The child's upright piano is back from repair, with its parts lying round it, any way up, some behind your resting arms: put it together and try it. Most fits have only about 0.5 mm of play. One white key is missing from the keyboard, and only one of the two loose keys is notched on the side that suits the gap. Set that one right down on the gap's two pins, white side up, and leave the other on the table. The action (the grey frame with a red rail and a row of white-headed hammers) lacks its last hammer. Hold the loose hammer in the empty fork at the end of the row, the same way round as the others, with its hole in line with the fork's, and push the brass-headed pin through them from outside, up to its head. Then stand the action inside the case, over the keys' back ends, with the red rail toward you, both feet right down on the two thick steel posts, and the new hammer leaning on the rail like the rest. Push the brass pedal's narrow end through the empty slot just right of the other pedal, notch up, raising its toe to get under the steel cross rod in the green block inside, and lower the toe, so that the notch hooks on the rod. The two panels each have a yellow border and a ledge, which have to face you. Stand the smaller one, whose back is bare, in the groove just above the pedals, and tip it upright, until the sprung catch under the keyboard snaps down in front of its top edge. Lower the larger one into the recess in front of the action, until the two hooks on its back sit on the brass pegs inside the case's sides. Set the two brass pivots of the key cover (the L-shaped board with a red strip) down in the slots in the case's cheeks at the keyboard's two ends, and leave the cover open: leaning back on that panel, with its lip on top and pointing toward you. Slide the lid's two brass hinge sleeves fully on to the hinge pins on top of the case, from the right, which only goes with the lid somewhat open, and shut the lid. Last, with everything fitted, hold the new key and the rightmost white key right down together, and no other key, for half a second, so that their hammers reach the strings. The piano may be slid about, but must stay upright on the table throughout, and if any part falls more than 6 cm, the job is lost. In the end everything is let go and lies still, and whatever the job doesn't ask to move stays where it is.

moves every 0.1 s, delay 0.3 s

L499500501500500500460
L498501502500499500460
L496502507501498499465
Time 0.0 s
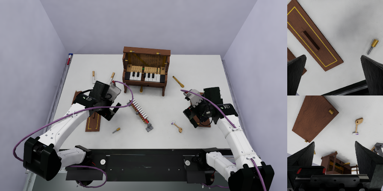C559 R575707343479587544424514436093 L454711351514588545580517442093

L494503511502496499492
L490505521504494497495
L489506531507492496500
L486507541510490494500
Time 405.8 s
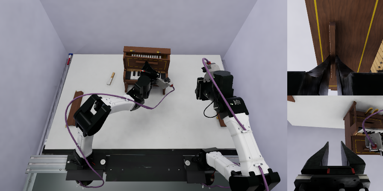C559 R571673363485558580402499482027 L512677408531498595499600502007

L499496500
L499496500
L499497500
L499497500
L499498500
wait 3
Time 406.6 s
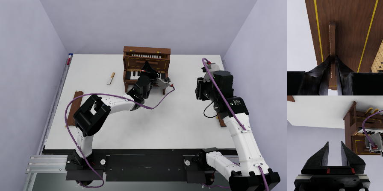C559 R571673363485558580402499482027 L512676408531498595499600503007

hold
hold
hold
hold
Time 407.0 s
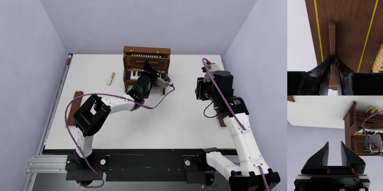C559 R571673363485558580402499482027 L512675408531497595500600504007

hold
L498502501
L496502502500499501494
L496502502
L496502502
L495502502
L495503502
L495503502
L496503502
L497504501
L497503501
L497502501
L497501501
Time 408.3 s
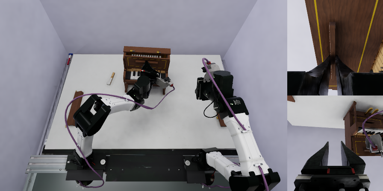C559 R571673363485558580402499482027 L512675408531496595500600504007

hold
hold
hold
hold
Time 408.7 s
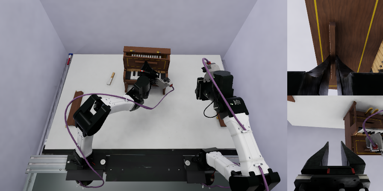C559 R571673363485558580402499482027 L511676408530497595499600504007

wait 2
L500500501
L502500500
hold
L502500501500498500494
L502500501
L503500502
L503500502
L503500502500498500494
L503500502
L503500503
L503500503
L503501503
L503505502
L502508502
L502510502498499502494
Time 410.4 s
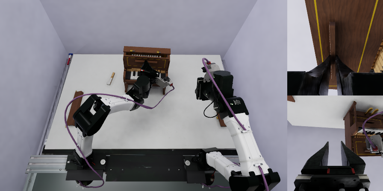C559 R571673363485558580402499482027 L511674408530495595501600505007

L502510501
L502509501
L501508500
L501506500
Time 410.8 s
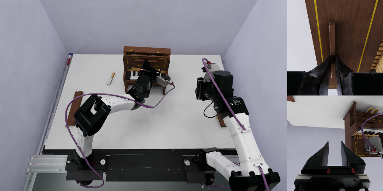C559 R571673363485558580402499482027 L511674408528495596501600505007

L501506500
L501506500
L500506500
L501506500
L501506500
L501505500
hold
L499497499
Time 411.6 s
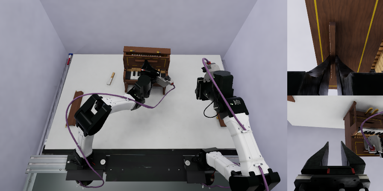C559 R571673363485558580402499482027 L511675409528496596499600505007

L499497499
L499496499
L500496499
L500496499
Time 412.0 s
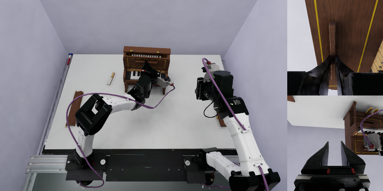C559 R571673363485558580402499482027 L512677409528498596498600503007

L500496499
L500496499
L500496499
L500497499
L499497499
L499497499
L499498499
L499498499
L499499499
L499499499
L499500499
L499500500
L500501500
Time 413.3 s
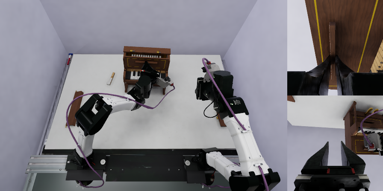C559 R571673363485558580402499482027 L511677409528498596499600503007

L500502500
L500503500
L500503500
L500503500
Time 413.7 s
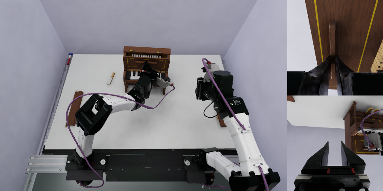C559 R571673363485558580402499482027 L511677409528497596499600503007

L501504500
L500504501
L501504501
L501504501
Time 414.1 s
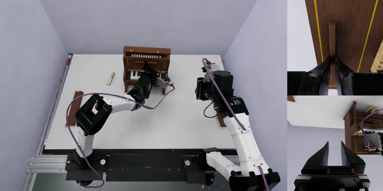C559 R571673363485558580402499482027 L511677408528497596500600504007

L501504500
L500504502
L498503503
L498504503
L500504502
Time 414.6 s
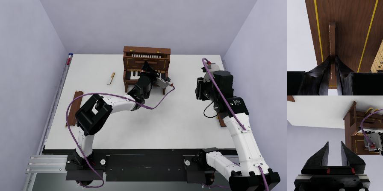C559 R571673363485558580402499482027 L511677408528496596500600504007

L499504503
L499504503
L499504503
L499504504
L499505504
L499504504
L499503503
L499502503
L499502503
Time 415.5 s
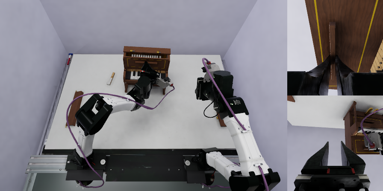C559 R571673363485558580402499482027 L511677409528496596500600504007

L499502503
L499502503
L499500502
L499500502
L499500502
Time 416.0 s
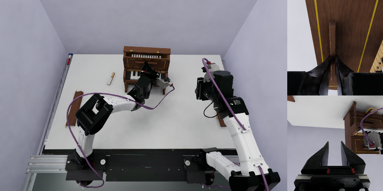C559 R571673363485558580402499482027 L511678409528496596500600504007

L499500502
L499500502
L499500502
L499500502
L499500502500499500514
L499500502500499500510
L499500502500499500508
L503497498
L502497498
L502497498
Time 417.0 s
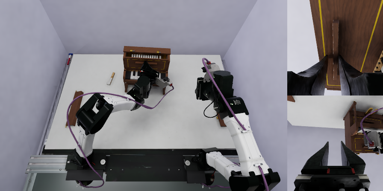C559 R571673363485558580402499482027 L511679410528497596499600504017

L503497498
L503497497
L503498497
L504499496
L504501495501501499520
L504502494501501499520
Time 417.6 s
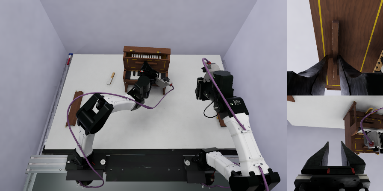C559 R571673363485558580402499482027 L511679410528497596499600503016

L504505493500501499515
L504508492
L503509492
L502511492
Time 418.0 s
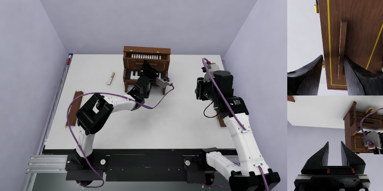C559 R571673363485558580402499482027 L511678410527496596500600504035

L502511491
L502511491
L502511491
L502511491
L502511491
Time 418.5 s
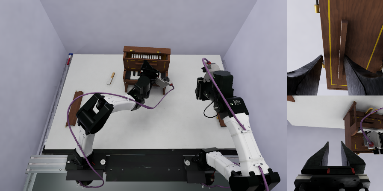C559 R571673363485558580402499482027 L511678410527496596500600504036

L503510492
L505506494
L505502496
L502501498
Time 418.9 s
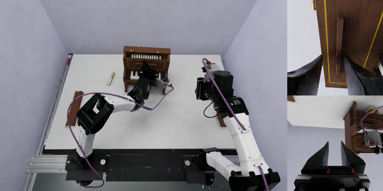C559 R571673363485558580402499482027 L510680409526496596500600504036

hold
hold
hold
hold
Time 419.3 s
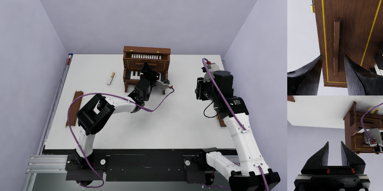C559 R571673363485558580402499482027 L511681407528496596501600504036

hold
L499499500
L499499498
L499500492
L498500486
L496498476500499499540
L493492469500499496540
L483486465500497491534
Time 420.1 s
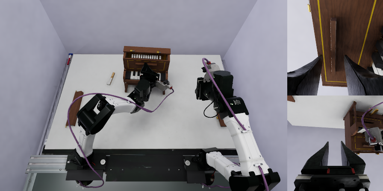C559 R571673363485558580402499482027 L511683407528497596499600503036

L473482464499495486507
L473480473500494485500
L470486475499493484500
L469493475497492483500
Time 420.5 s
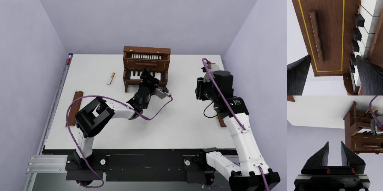C559 R571673363485558580402499482027 L509690398527504596497600497078

L465500471495492483500
L463500470494491482500
L462501472493491481500
L463505474492491483500
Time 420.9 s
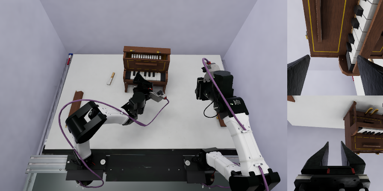C559 R571673363485558580402499482027 L500690390522504598509599494080

L461510479491491483500
L459515482490491484500
L462515486490491486500
L459517488489490485500
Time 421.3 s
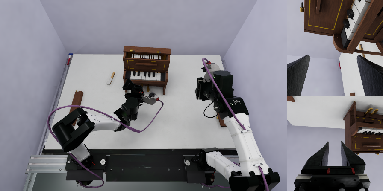C559 R571673363485558580402499482027 L489691381515507599526596489080

L456518489489490485500
L459518489490491487500
L458520488489491486500
L460521488488492486500
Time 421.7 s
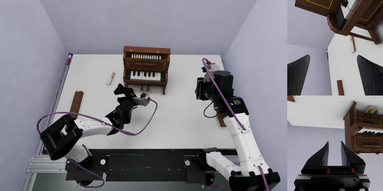C559 R571673363485558580402499482027 L479695376510513599542589484080

L464520489489493487500
L462521488488493487500
L463524486487494486500
L466524487488495488500
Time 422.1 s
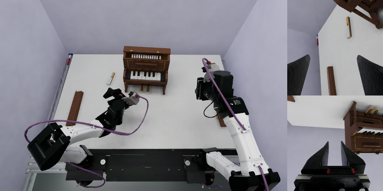C559 R571673363485558580402499482027 L466699373502520598556581482080

L464524486487494487500
L465526485487495486500
L469525486487496488500
L466525484487496487500
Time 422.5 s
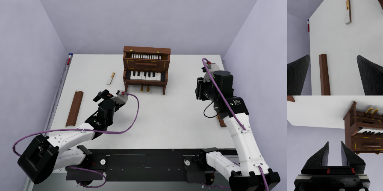C559 R571673363485558580402499482027 L454703370497528596569570482080

L468526484486497486500
L473525485487498487500
L471525483487497487500
L472527483486498486500
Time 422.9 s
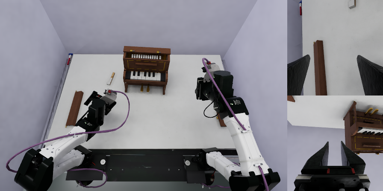C559 R571673363485558580402499482027 L443708367494536593579558482080

L480523485488500488500
L476523485488499487500
L479523484488500486500
L472525483487499484500
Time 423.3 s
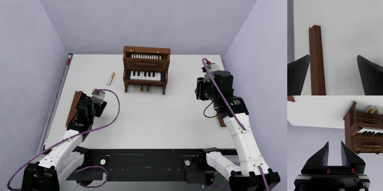C559 R571673363485558580402499482027 L430713363491545589588546485080

L468525482487498483500
L472524483487500482500
L477520486489502483500
L486510492493505487500
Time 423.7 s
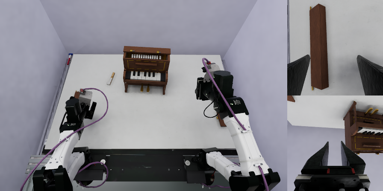C559 R571673363485558580402499482027 L419719359490555583594532491080

L489502497496506489500
L491499500497506491500
L490499499497505492500
L490499498497504494500
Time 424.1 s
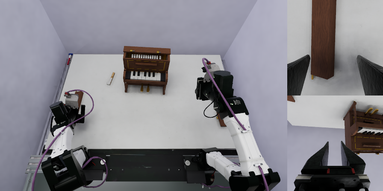C559 R571673363485558580402499482027 L408728353493566575599514497080

L495497499499505496500
L496497500499505496500
L496496501499504496500
L494497501499504496500
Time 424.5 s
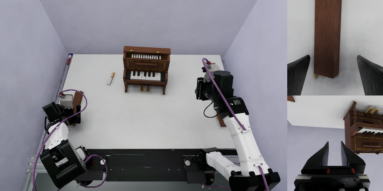C559 R571673363485558580402499482027 L405730352498569572600506498080

L494496500499504497500
L495496500500504497500
L497496500500504498500
L498495501500504498500
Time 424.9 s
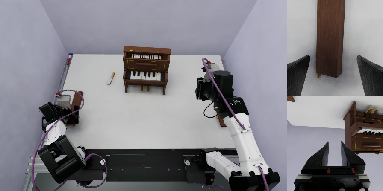C559 R571673363485558580402499482027 L402731351500570571600502499080

L499494502500504498500
L500494502500504498500
L500493502501505499500
L501494502501505499500
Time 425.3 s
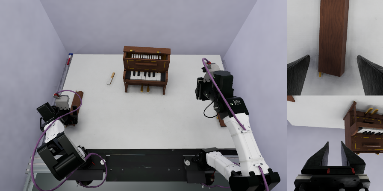C559 R571673363485558580402499482027 L401732350500571570600500500080

L501494502501505499500
L501495502501504499500
L502497501
L502500500
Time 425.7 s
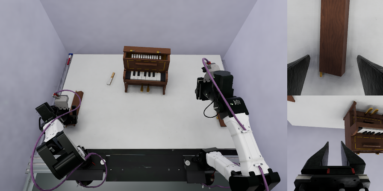C559 R571673363485558580402499482027 L401731351501571570600499498080

L502500499
hold
hold
hold
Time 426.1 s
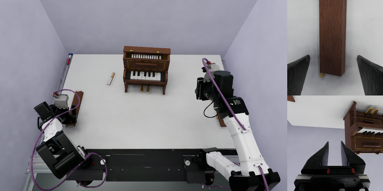C559 R571673363485558580402499482027 L401730351504571571600499495080

L499499501
hold
L499499501
hold
hold
L498499501
L498499501
L498499501
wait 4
L499500501
L500501502
L501505503
L500509504
L501516505
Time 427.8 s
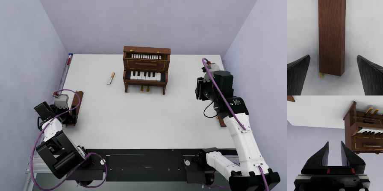C559 R571673363485558580402499482027 L401730351505571571600498495080

L503521505
L505520502
L507521500
L507521498
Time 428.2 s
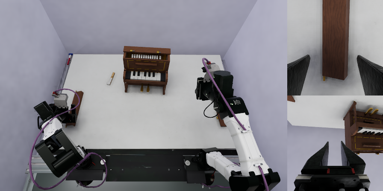C559 R571673363485558580402499482027 L399731353503569572600500496080

L507521497497501498500
L508521495497501498500
L508519494497501498500
L508518494
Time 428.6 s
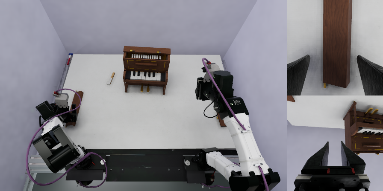C559 R571673363485558580402499482027 L399733355503569572600501496080

L508518494497501498500
L509518494497501498500
L509517493497501498500
L509516492497501498500
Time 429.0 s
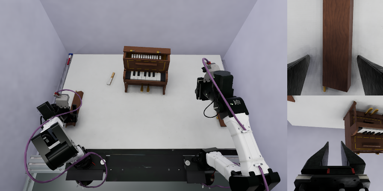C559 R571673363485558580402499482027 L399736356503569572600500496080

L509514493497501498500
L510514492497501498500
L510514492497501498500
L510514492497501498500
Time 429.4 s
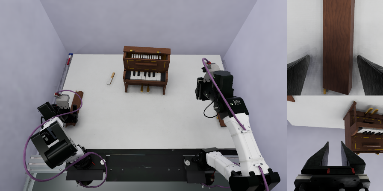C559 R571673363485558580402499482027 L399737356503569573600501496080

L509512493497500498500
L505506496
L503504497
L503504496
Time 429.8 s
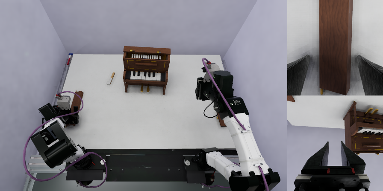C559 R571673363485558580402499482027 L400739355503569572600500495080

L503504496
L503504496
R500500500500500500527 L503504496497500499460
R499500500501500500527 L503504496497500499460
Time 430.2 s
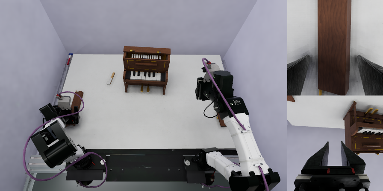C559 R571673363485558580402499482027 L400739355503569572600500495080

R497500500502498498519 L501503496497500499460
R496500499504497497500 L500502495498500500460
R492500499507495495500 L500497495498500500460
R491500499510494493500 L500492495498500500460
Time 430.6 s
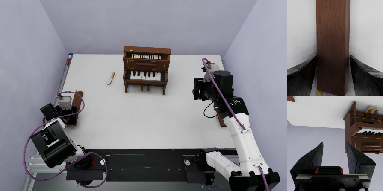C559 R571673363485558580402499482053 L401739355504569572600499496054

R488499500514492490500 L501482494497500499490
R487497501517491487500 L502473495
R486496502519490485500 L510462497498503497490
R486493504521489484500 L517455500499506496490
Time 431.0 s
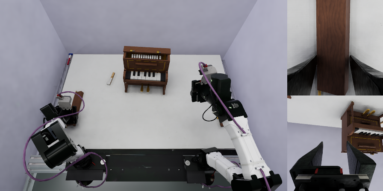C559 R567674362482555582403503476054 L401739354504570572600499496054

R488492505520491485500 L527452503499509493490
R490492506520492486500 L535454502499510490490
R491491506518493488500 L539460500498510488490
R492492505517494489500 L543462498498510486490
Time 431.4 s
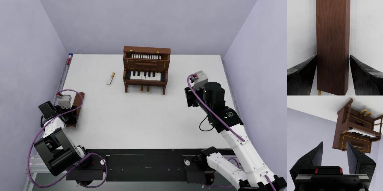C559 R561675360476545586408519465054 L405733351508574567600495494054

R491491505517494489500 L545461498499510485490
R490492504517493489500 L546457499500510484490
R490493503516493489500 L547455500500510484490
R490493503516493490500 L547454500500510483490
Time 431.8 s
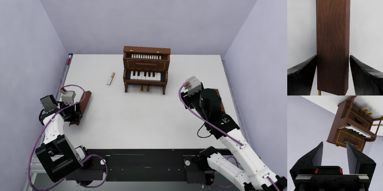C559 R557675360472535589415535460054 L415725350520577560598486486054

R490492502516493490500 L548454499499510483490
R489493502517493490500 L548455498499509483490
R489492501517493490500 L549455497499509482490
R488492501517493490500 L548455496498509482490
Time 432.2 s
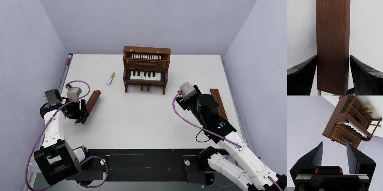C559 R553675359466526590423548457054 L427717349534577553594474477054

R488492501517493490500 L549455497498509481490
R488492501517493490500 L549455499498509481490
R488492501516493490500 L549458500497509481490
R488492500516492490500 L550461504496510480490
